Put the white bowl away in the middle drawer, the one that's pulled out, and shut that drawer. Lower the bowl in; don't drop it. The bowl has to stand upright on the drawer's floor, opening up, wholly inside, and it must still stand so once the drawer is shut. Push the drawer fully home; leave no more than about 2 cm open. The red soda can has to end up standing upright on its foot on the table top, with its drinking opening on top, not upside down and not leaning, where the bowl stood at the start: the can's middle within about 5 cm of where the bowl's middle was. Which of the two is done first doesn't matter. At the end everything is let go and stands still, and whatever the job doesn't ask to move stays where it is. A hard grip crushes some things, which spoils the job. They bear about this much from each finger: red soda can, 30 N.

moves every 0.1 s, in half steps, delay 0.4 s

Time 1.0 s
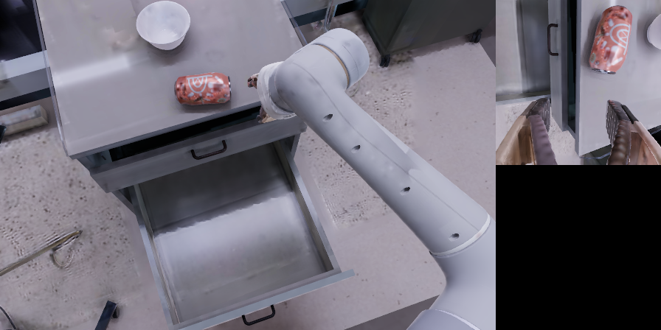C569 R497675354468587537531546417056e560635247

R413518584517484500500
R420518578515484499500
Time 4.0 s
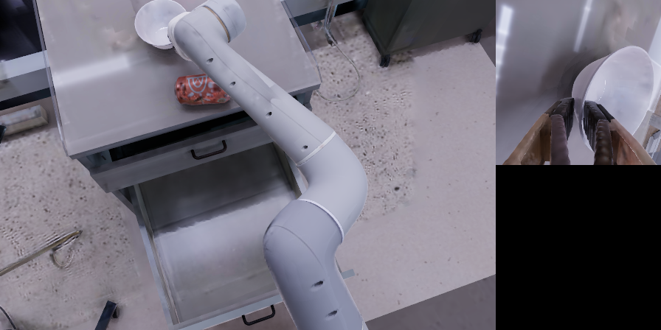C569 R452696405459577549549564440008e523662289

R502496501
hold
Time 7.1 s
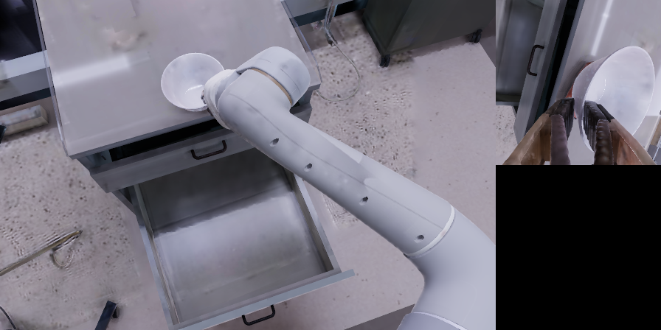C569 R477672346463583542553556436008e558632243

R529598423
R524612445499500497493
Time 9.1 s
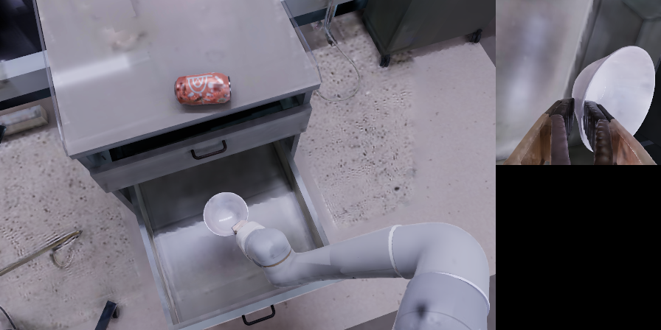C569 R487785312464584541554555436008e566651261

R499562496
R501554496
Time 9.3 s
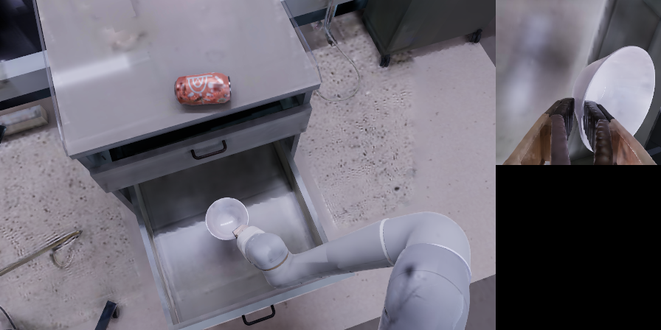C569 R487797312464584541554555436008e567662271

R503542497
R501536496
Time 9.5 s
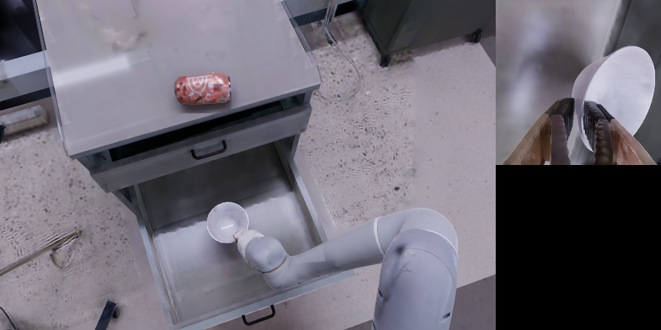C569 R487806312463584540554554435008e568671277

R501520498
R501510498
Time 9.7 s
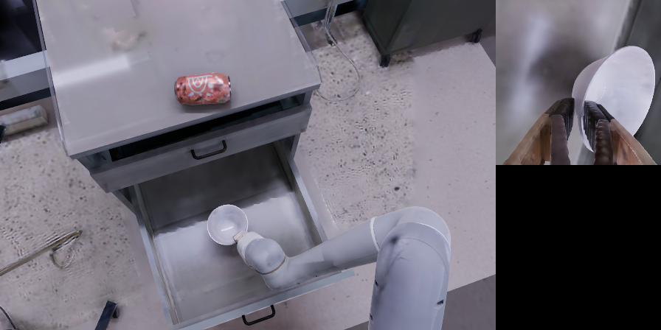C569 R487812312463584540553554435008e569677280

hold
hold
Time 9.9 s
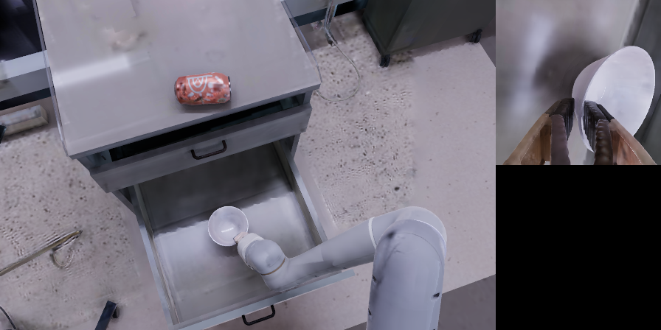C569 R487815311463584540553554435008e569680282

R502502501500502500540
R502500501500502500540
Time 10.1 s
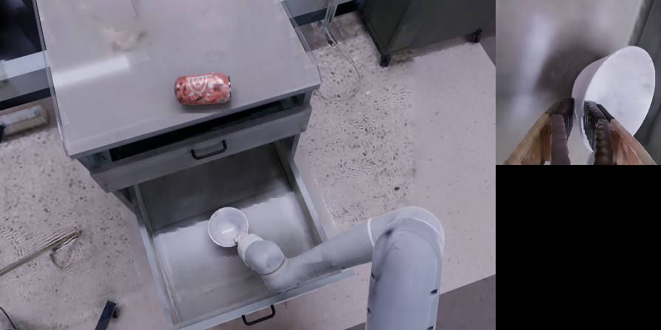C569 R487817311463584539553554435008e569682283

R501502498500500500532
R501502498500500500512
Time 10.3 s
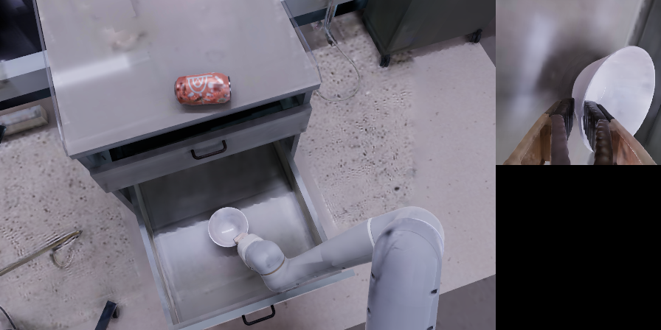C569 R487817311463584539553554435008e569682283

R501502496
R501502496
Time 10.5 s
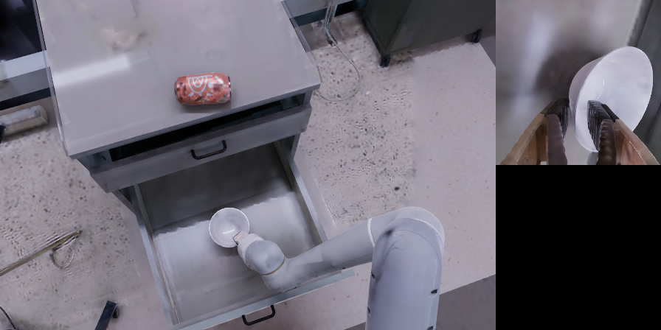C569 R487817311464584540553554434027e570682283

R501502496
R501502498
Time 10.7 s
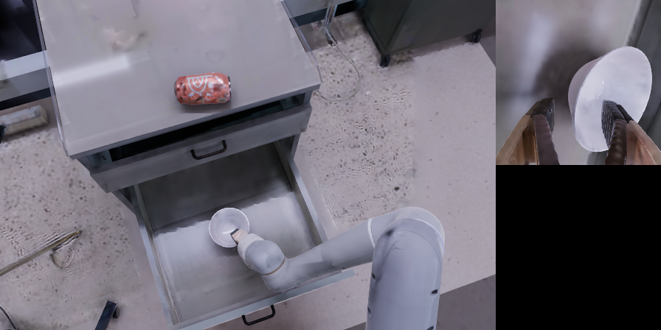C569 R487817312463584540553554434048e570682283

hold
R507484492
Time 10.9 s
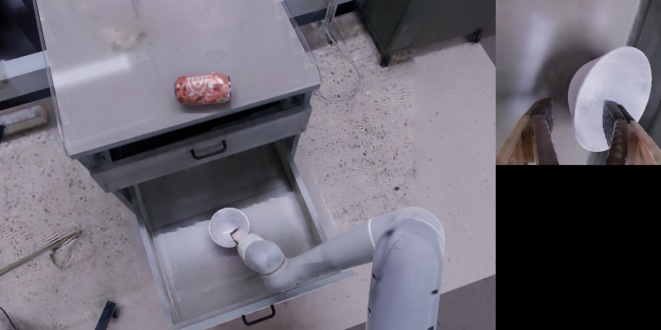C569 R487817312463584540553554434049e570682283

R514466484
R520438479503500499481
R525424477503500499481
R531408471502500501490
R540398463
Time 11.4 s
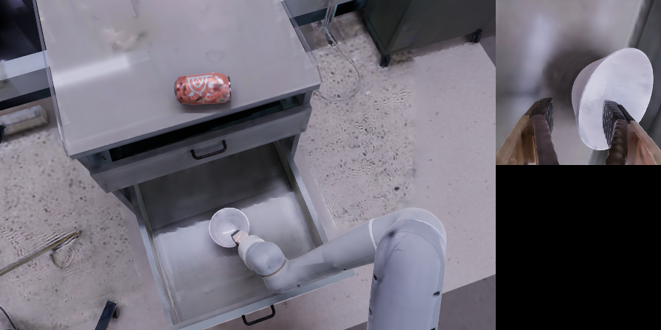C569 R488815310464584539553553434049e571680281

R552406448499502496469
R562418433498504493470
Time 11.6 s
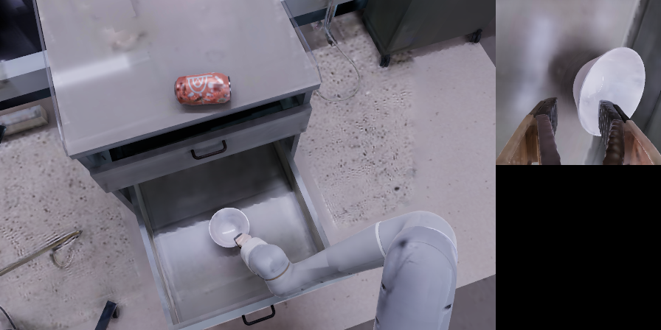C569 R490809307464585539553553434036e572674276

R567444420496506492485
R573468413493508489500
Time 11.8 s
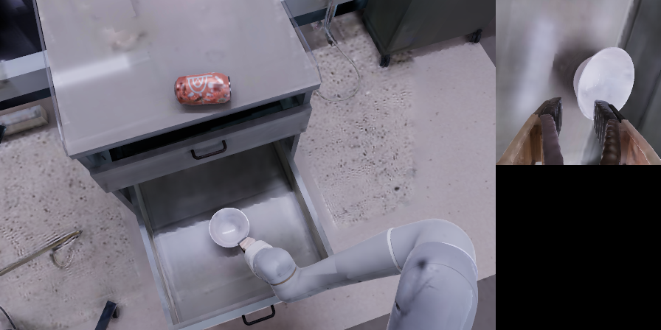C569 R493801302464585538553553433031e574665267

R573482407491510488500
R573486407491510488500
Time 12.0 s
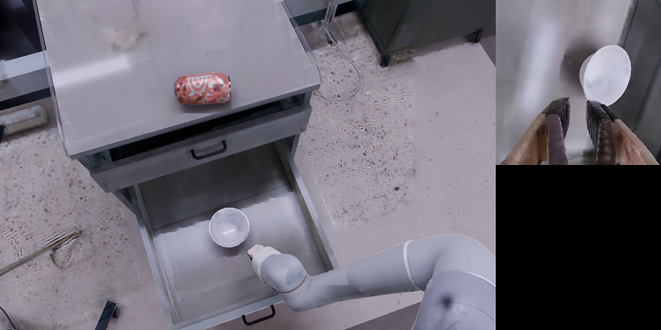C569 R499792295465586537553550432008e576655255

R574492405491508490500
R573494407491508490500
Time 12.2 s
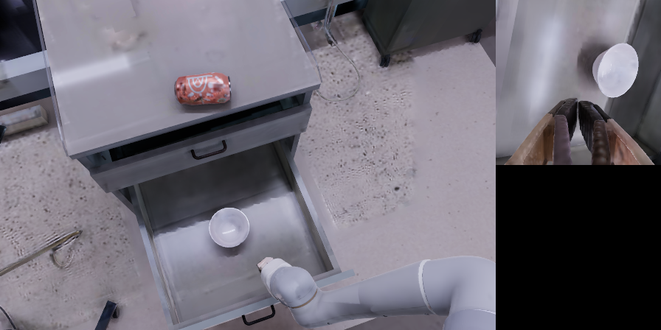C569 R506788286469588535552547429000e576647243

R560526426493508491500
R546554446494506492500
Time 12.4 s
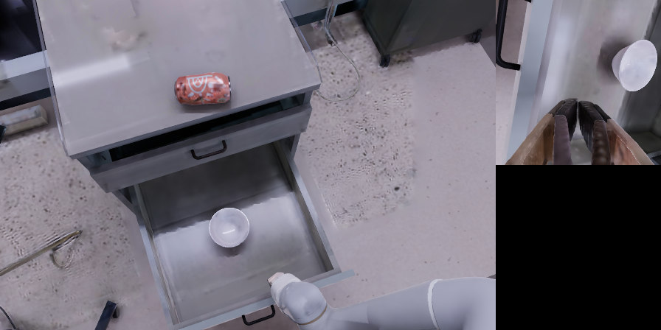C569 R513787275474591532551541425000e576642233

R522580463492504497500
R505590485
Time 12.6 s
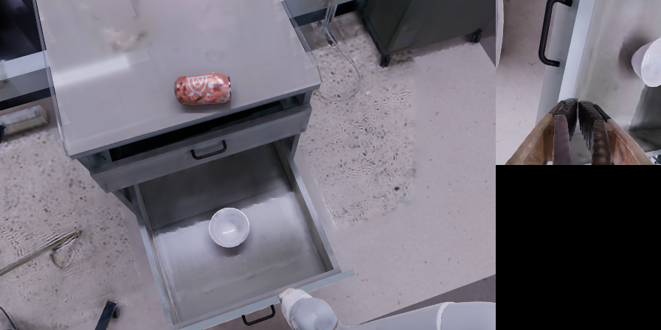C569 R520787264477593529550536422000e575638224

R493582489
R490566492
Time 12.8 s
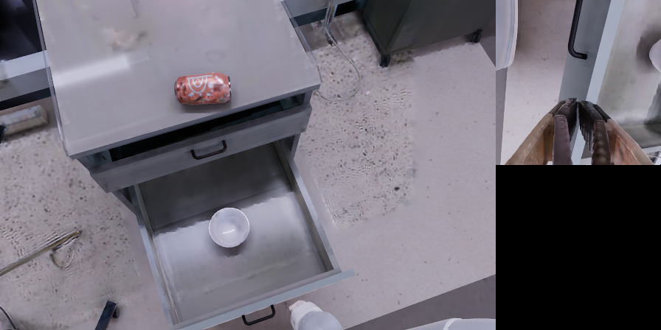C569 R527790258482594528550533420000e576639222

R491536497
R493512495
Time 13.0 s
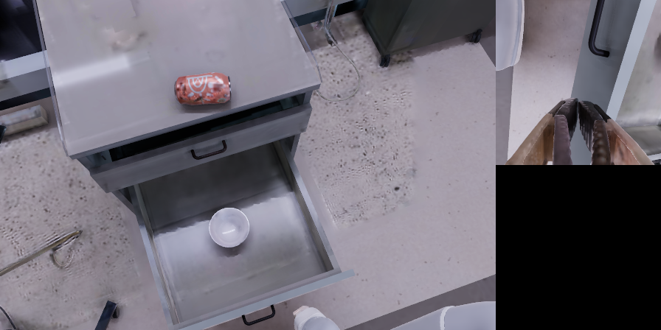C569 R529798256484595528550532419000e582647231

hold
hold
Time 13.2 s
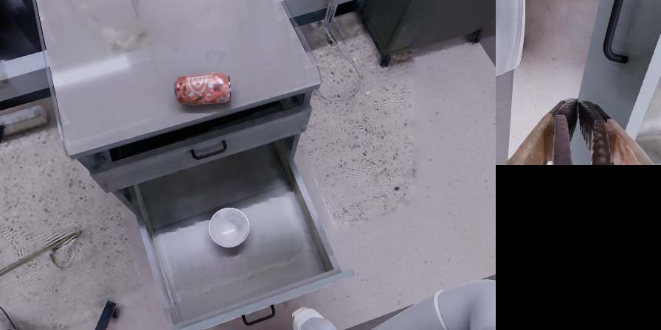C569 R529806256484595527549532419000e588657241

hold
hold
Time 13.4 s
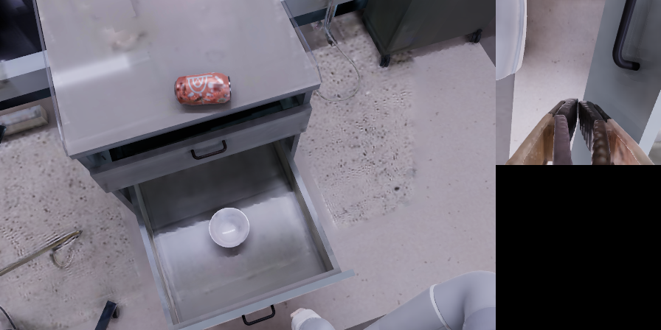C569 R529809255483595526549531418000e589662246

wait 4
R493500519
R487500536
R484500545
R483500547
R481500555504502501500
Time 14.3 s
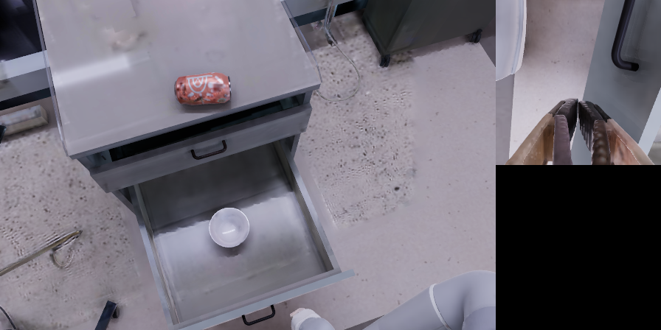C569 R528809256483595526549531418000e589662246

R477498566508502503500
R470498580509502503500
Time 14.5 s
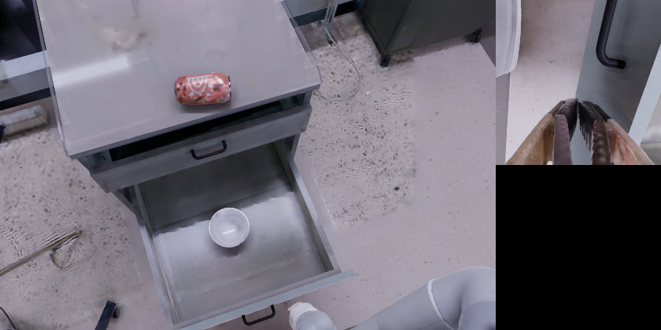C569 R527809260483595526549531418000e588662248

R466500590509504505500
R461498605511504506500
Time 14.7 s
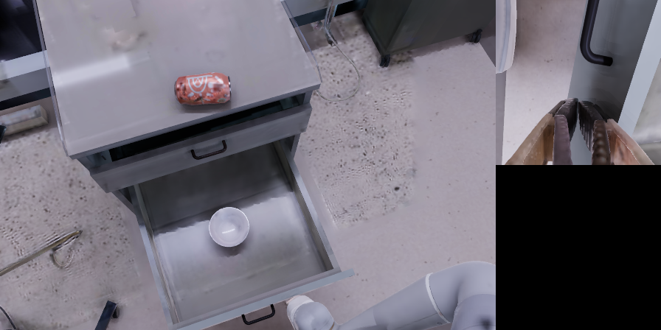C569 R525809265483595526548531418000e587662251

R459498615513504507500
R456498620514506507500
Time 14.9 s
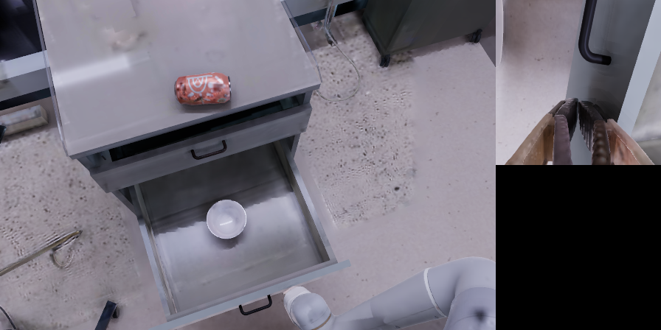C569 R523809272482594529547534419000e587663253

R456498620514506507500
R456500618513504507500
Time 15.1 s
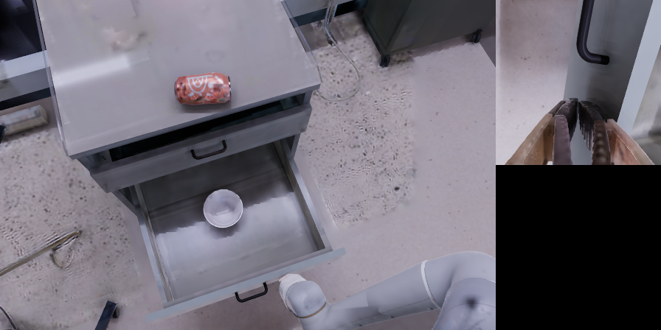C569 R520809282481593532546537419000e586666257

R456500618513504507500
R456500618513506507500
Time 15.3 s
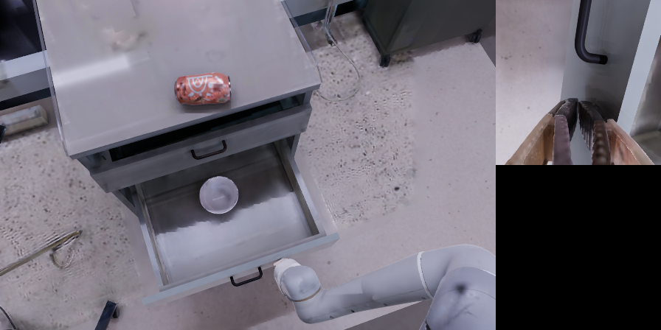C569 R516809293479591537543542420000e585669261

R456500618513506507500
R457500616514504507500
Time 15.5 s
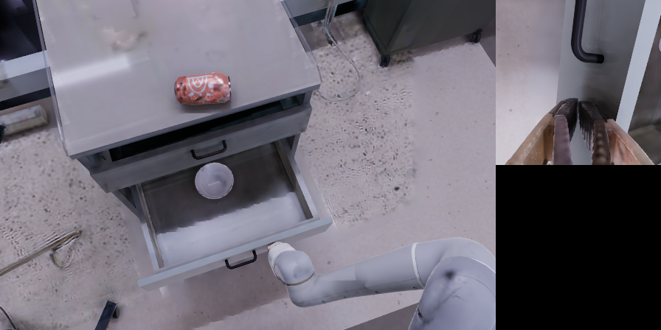C569 R512809306478588542541547422000e584673266

R458498614513504507500
R463500599511504506500
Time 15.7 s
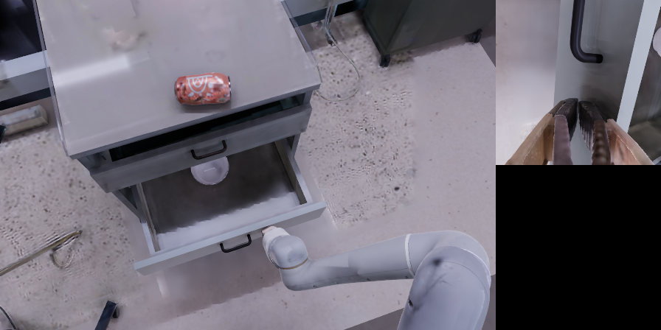C569 R507809318477586546538551423000e583676270

R466500590511504506500
R473502571507502505500
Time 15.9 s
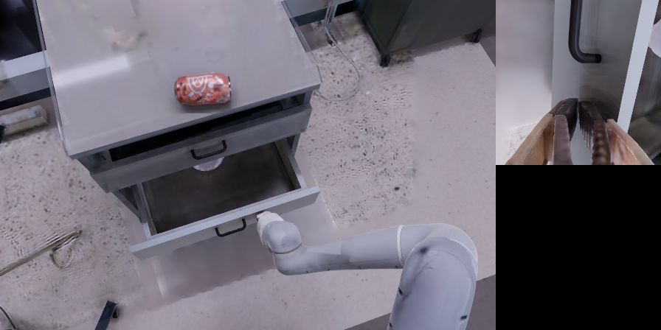C569 R503809331476583551535556425000e580680275

R477502560
R481502548
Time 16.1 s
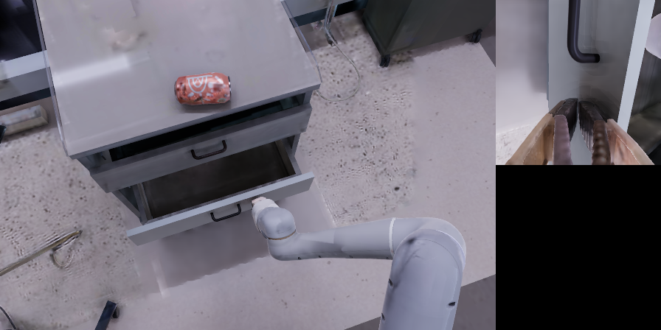C569 R499808342475580555533560427000e578684279

R480502546
R484502535
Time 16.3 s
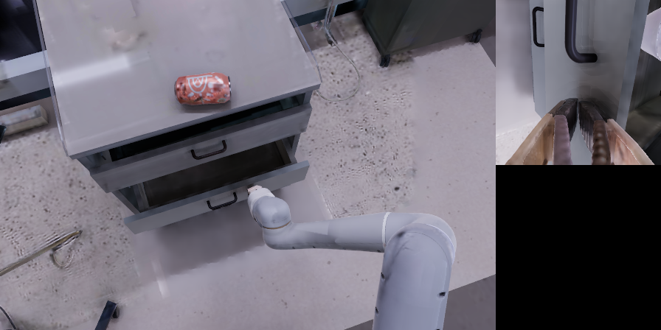C569 R496808351474577558530563429000e576687282

R487500525
R491502518
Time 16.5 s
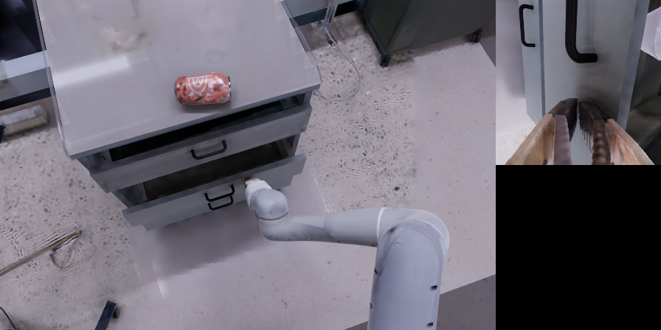C569 R495808357474577558530564429000e573689284

R491500518
R494500511
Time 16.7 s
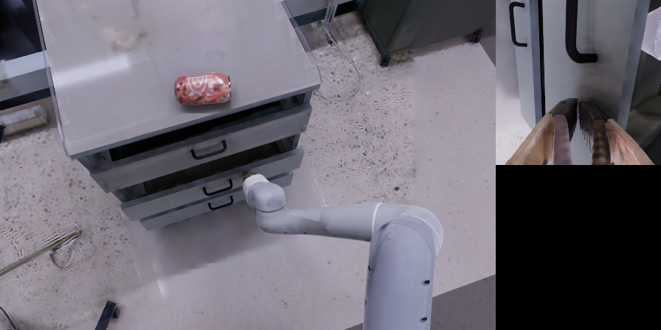C569 R493808361474577558530564429000e571689286

R496500505
hold
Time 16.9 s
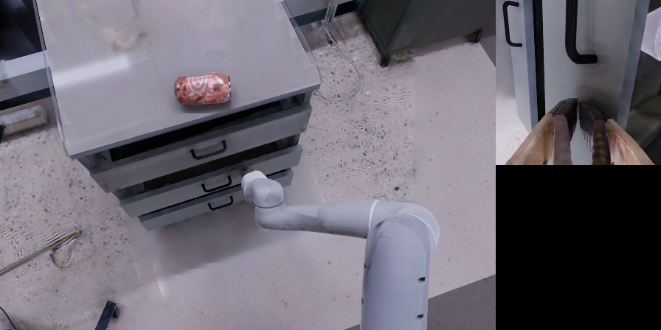C569 R492808363474577558530564429000e569690287

hold
R503488484
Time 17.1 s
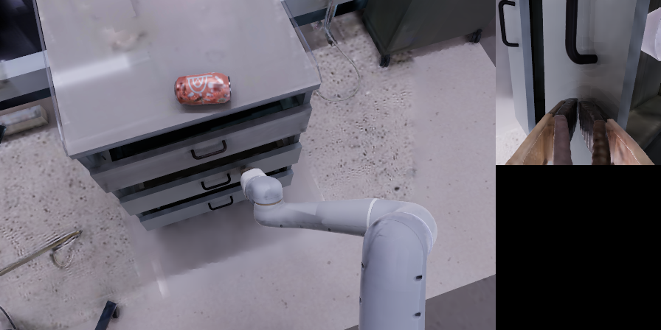C569 R492808365474577558530564429000e569690288

R509474467
R522452442
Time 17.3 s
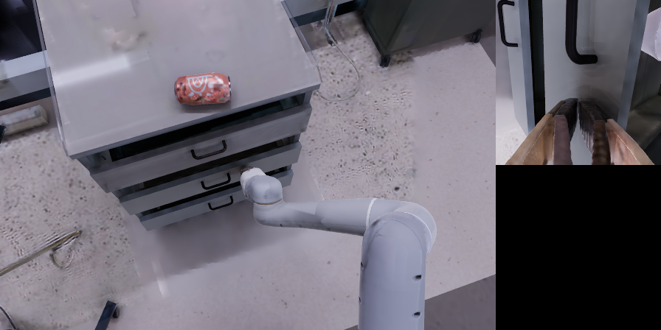C569 R491808365474577558530564429000e568690288

R532438427
R534416421502502501540
R534400421499502502540
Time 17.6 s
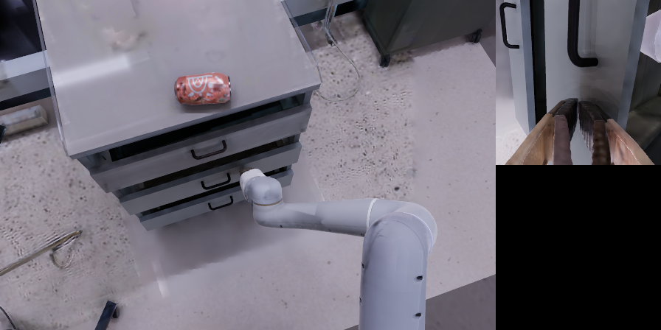C569 R491807363473577558530564429000e569688287

R524380445496502505540
R516366467494502506540
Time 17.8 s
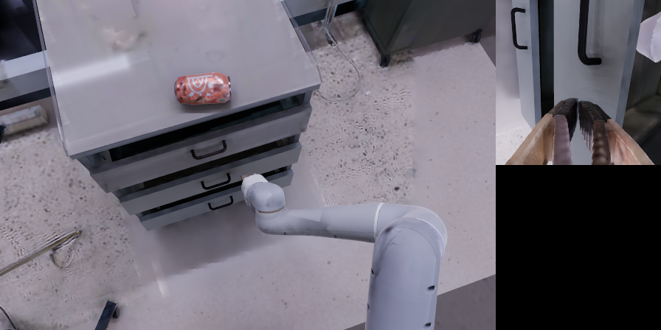C569 R493802356473577558530564429000e573684282

R505358487493500508540
R499356497490500509540
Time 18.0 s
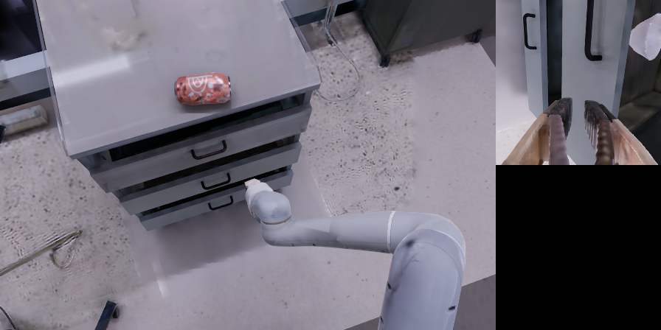C569 R496794347473577557529563429021e577677275

R499356504490504509528
R496356505492504510513
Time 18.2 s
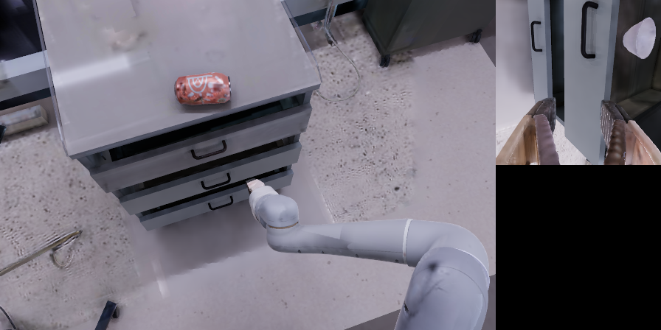C569 R497782342471579555527562426052e579667266

R497358503490502511500
R499360502490502511500
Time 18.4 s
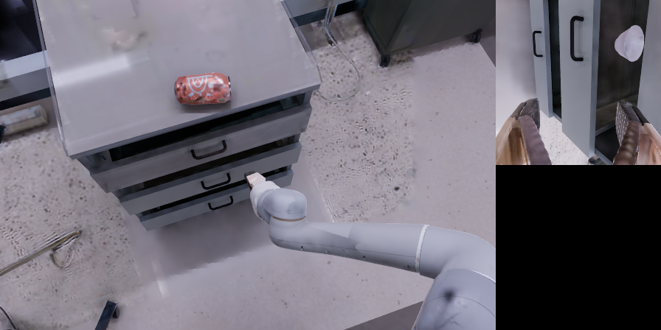C569 R497769340468580551526559423084e578657257

R497362501490502511500
R496364499490502511500
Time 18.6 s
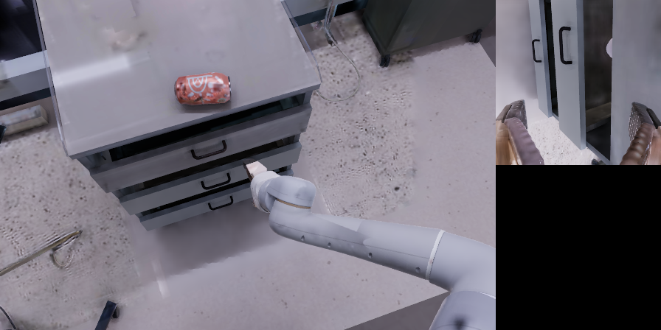C569 R496755340466581547523556421102e578650249

R494364498490502511500
R492364497490502511500
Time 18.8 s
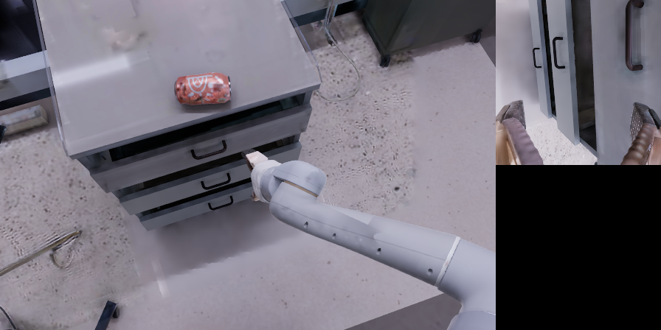C569 R495741340463582543521553418104e578646243

R490364499490502511500
R489366500488500511500
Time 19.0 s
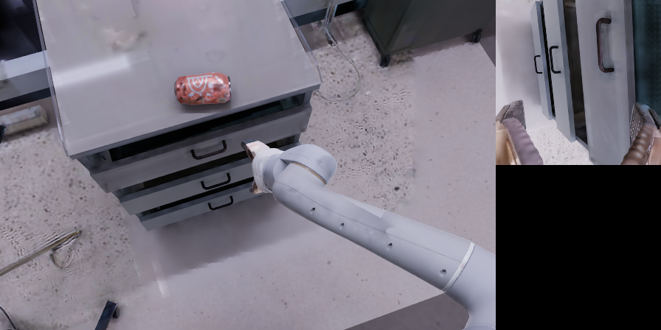C569 R494727339459582540519550415104e578644239

R480380527488500511500
R469394551490500511500
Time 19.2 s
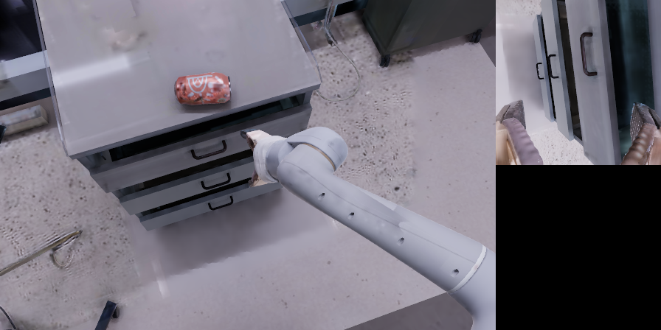C569 R494713339456582536516547413104e577643237

R459438575490500509500
R455472592492498506500
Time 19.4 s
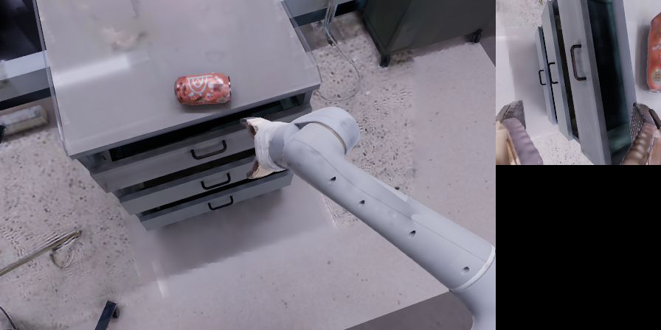C569 R493699339453582533514543411104e576642237

R453500596492498504500
R453510596494498504500
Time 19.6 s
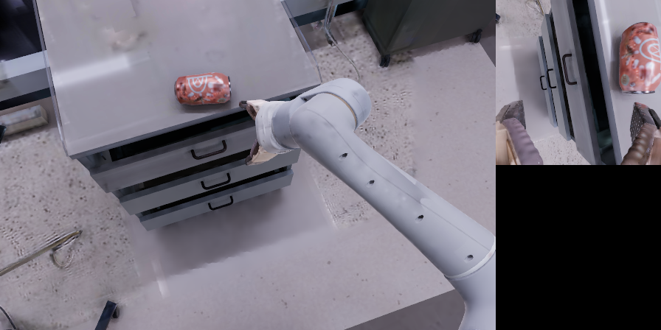C569 R492686343451582530512540409104e573642242

R463514580
R467514565
